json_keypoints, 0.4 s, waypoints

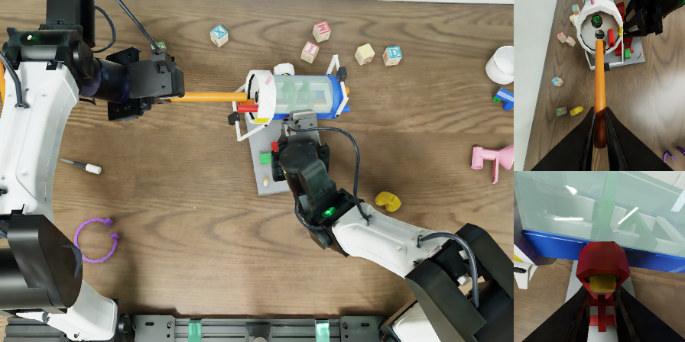R 367 -59 100, 86 13 -49, 16 -99 2, 27. L 387 167 208, 24 -56 -79, -97 -8 -24, 15. Camera 40 33 856, 32 -3 -95, 0 -100 4
{"right": {"points": [263.9, -74.6, 159.4, 363.6, -36.3, 99.9, 370.9, -82.3, 100.7]}, "left": {"points": [357.2, 234.3, 303.2, 369.6, 165.5, 204.1, 403.5, 168.3, 212.6]}}

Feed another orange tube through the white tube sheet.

{"right": {"points": [264.0, -74.8, 159.4, 365.7, -49.7, 100.1, 368.8, -69.4, 100.5]}, "left": {"points": [354.2, 233.7, 303.2, 373.8, 165.1, 206.2, 393.2, 166.7, 211.1]}}
